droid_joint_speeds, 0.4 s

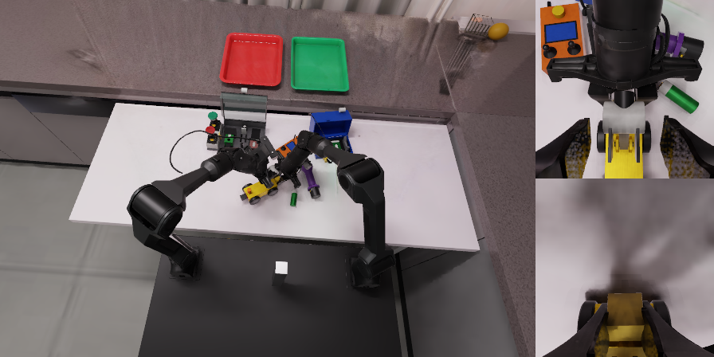R joints 29 127 -85 32 59 71, 309 2 32, -24 41 -88, -86 -52 0, 22. L joints -34 88 -55 -32 30 48, 286 37 154, 33 -50 -81, -85 -53 -2, 51. Camera -179 37 995, 46 0 -89, 5 -100 2

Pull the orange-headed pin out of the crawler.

[0.00, 0.00, 0.00, 0.00, 0.00, 0.00, 1.00, -0.15, -0.60, 0.78, 0.06, -0.70, -0.25, 0.48]
